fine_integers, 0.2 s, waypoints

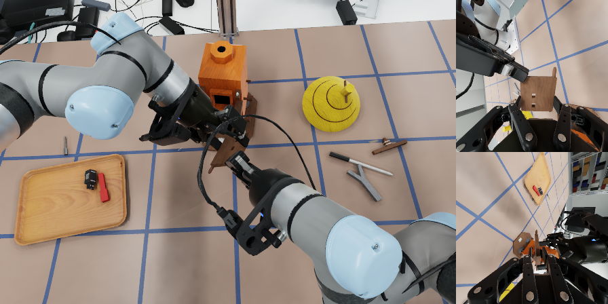R 383 -10 262, 62 46 -64, 42 50 76, 26. L 446 -6 233, -25 -56 -79, 20 77 -61, 72. Camera 166 -19 798, 42 4 -91, -3 -100 -5
38297,-1020,26176,9512,23162,10076,2611,44585,-609,23319,-4070,-27858,9280,7191

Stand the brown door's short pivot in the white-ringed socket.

39039,-333,25648,9504,23155,10100,2591,44581,-604,23312,-4094,-27873,9283,3193
